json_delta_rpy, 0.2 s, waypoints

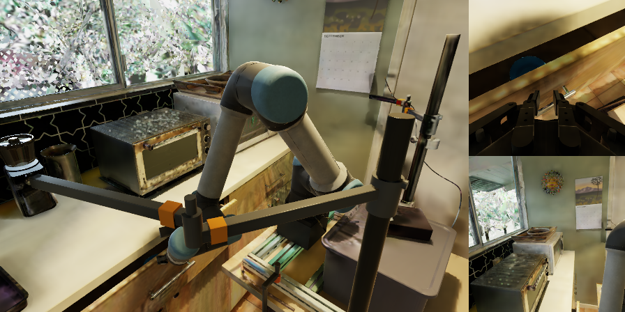R 202 452 -56, 59 -25 -77, -39 -92 0, 22. Camera -422 823 642, 63 -65 -42, -72 -69 0

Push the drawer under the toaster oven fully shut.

{"arm": {"position": {"x": 14.5, "y": 0.7, "z": -1.1}, "rotation": {"roll": -0.1, "pitch": -0.1, "yaw": -0.2}}}
